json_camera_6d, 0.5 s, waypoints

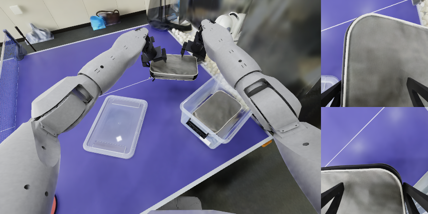R 175 -291 845, -15 25 96, 94 32 6, 90. L -17 -251 819, 31 24 92, 94 -21 -27, 90. Base. Head 0 56. Camera 812, 0 -55 -84
{"right": {"position": [0.175, -0.291, 0.845], "rotation": [0.292, -0.913, 0.286, 0.945, 0.322, 0.062], "gripper": 0.090}, "left": {"position": [-0.017, -0.251, 0.819], "rotation": [-0.127, -0.949, 0.288, 0.941, -0.208, -0.269], "gripper": 0.090}, "base": [0.000, 0.000, 0.000], "head": [0.000, 0.985]}

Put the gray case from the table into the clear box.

{"right": {"position": [0.169, -0.291, 0.843], "rotation": [0.287, -0.914, 0.289, 0.943, 0.323, 0.085], "gripper": 0.089}, "left": {"position": [-0.008, -0.252, 0.816], "rotation": [-0.124, -0.950, 0.288, 0.931, -0.212, -0.297], "gripper": 0.089}, "base": [-0.011, 0.022, -0.021], "head": [0.000, 0.986]}
